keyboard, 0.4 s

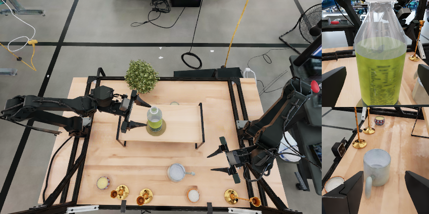R 210 730 75, -89 43 -17, -20 -3 98, 45. L -62 645 257, 97 17 -18, -18 -1 -98, 79. Camera 928, 0 91 42, 100 0 0

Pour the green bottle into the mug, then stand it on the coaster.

L> a19 r9 w3
